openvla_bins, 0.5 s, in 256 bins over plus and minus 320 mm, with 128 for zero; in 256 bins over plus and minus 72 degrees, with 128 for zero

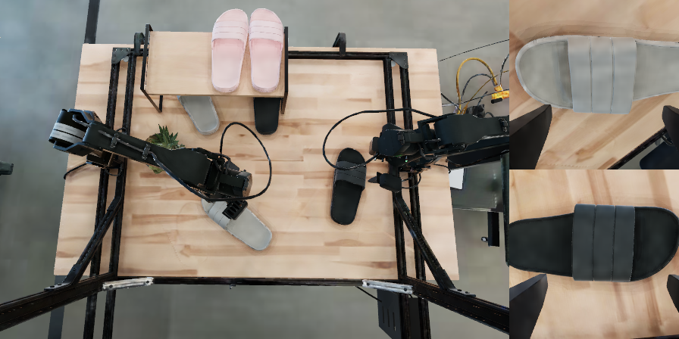R 332 -8 871, -34 31 89, 22 -89 40, 80. L -93 84 848, 11 40 91, 76 56 -33, 79. Camera 978, 1 -18 -98

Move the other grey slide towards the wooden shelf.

128 128 128 128 128 128 255 131 138 149 132 131 128 255
